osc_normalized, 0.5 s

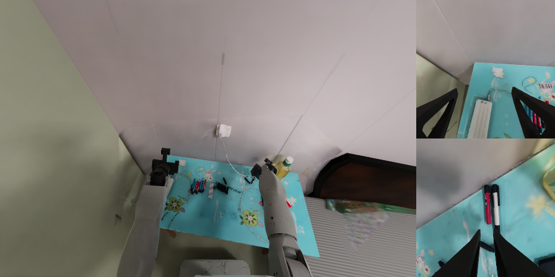R 618 -259 60, 44 2 -90, -57 -77 -29, 20. L 599 286 221, 78 7 -62, -2 -99 -13, 89. Base. Camera 157 61 944, 65 0 -76, 0 -100 1

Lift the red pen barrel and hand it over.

[0.032, 0.011, -0.076, 0.007, -0.001, 0.010, 0.54, 0.000, 0.000, 0.000, 0.000, 0.000, 0.000, -0.98, 0.000, 0.000, 0.001]
